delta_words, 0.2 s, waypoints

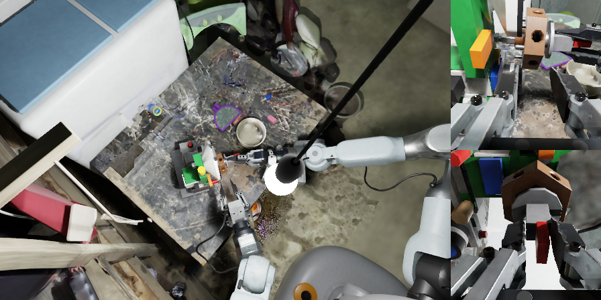R 17 907 280, -100 0 -3, 0 -100 1, 20. L 2 907 202, -28 27 92, 95 -3 30, 29. Camera 1099, 0 94 33, 100 0 0

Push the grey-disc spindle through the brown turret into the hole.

R left 6 up 1 near 4 tipleft 1 close 20 L left 1 down 1 near 1 tipaway 0
